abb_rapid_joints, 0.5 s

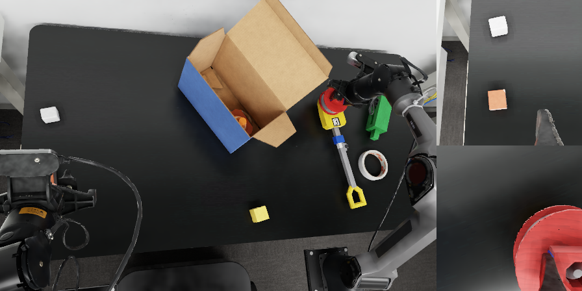R joints -9 124 -93 -6 52 18, 458 -401 88, 19 -9 -98, -42 -91 0, 36. L joints 11 58 -49 -10 53 14, 259 317 269, 56 -3 -82, -6 -100 0, 38. Camera 163 197 850, 22 -27 -94, -12 -96 25
T_ROB_R: MoveAbsJ [-9.4,123.7,-92.8,-5.7,51.9,18.1], vmax, fine, tool0;
T_ROB_R: g_MoveTo 36.1;
T_ROB_L: MoveAbsJ [10.8,57.7,-49.3,-9.5,52.8,14.5], vmax, fine, tool0;
T_ROB_L: g_MoveTo 37.6;

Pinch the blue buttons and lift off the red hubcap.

T_ROB_R: MoveAbsJ [-9.3,122.8,-93.3,-5.2,52.5,17.4], vmax, fine, tool0;
T_ROB_R: g_MoveTo 0.0;
T_ROB_L: g_MoveTo 38.1;
